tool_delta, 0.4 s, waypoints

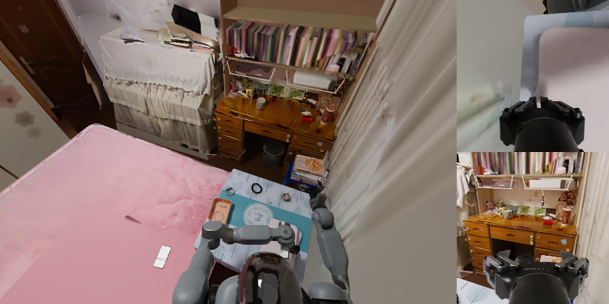R 476 1051 688, 11 24 96, 99 0 -11, 102. L 347 1257 308, 38 92 -6, -88 38 30, 9. Camera 1332, -2 75 66, 100 3 0

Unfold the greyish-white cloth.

R500500500500500500500 L487512414503507504491
